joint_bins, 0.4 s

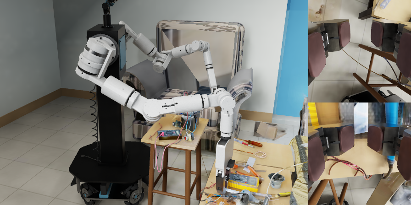R joints 154 -77 58 38 34 -94 -148, 621 -541 18, 2 1 -100, -44 -90 -2, 22. L joints -136 -81 129 -78 -46 86 -37, 682 189 141, 20 -39 -90, -11 -92 38, 40. Torso joints 16. Base. Camera 365 -1904 956, -5 94 -34, 100 5 0

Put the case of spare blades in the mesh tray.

126 129 126 130 130 130 129 73 128 128 128 128 128 128 128 100 128 128 128 128
